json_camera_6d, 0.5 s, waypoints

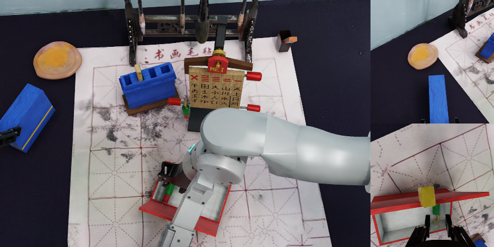R -19 113 774, -28 32 91, -91 -38 -15, 25. L -338 4 775, 27 -20 94, 90 40 -17, 51. Camera 808, 0 -41 -91
{"right": {"position": [-0.019, 0.113, 0.774], "rotation": [-0.300, 0.868, -0.396, -0.911, -0.383, -0.150], "gripper": 0.025}, "left": {"position": [-0.338, 0.004, 0.775], "rotation": [0.340, -0.897, -0.282, 0.902, 0.396, -0.173], "gripper": 0.051}}

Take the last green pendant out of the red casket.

{"right": {"position": [-0.024, 0.120, 0.796], "rotation": [-0.299, 0.869, -0.395, -0.912, -0.382, -0.151], "gripper": 0.026}, "left": {"position": [-0.336, -0.003, 0.769], "rotation": [0.339, -0.892, -0.299, 0.900, 0.400, -0.172], "gripper": 0.052}}
